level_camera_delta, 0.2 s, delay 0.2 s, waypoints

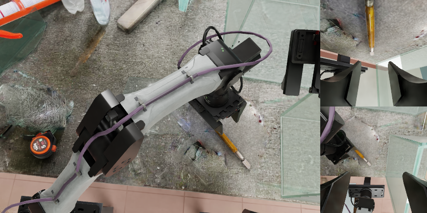R 269 481 205, 4 87 49, 100 -1 -7, 87. L 167 716 196, 18 97 -16, 80 -5 60, 46. Camera 804, 0 95 32, 100 0 0

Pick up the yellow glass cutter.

L502516488494499504499
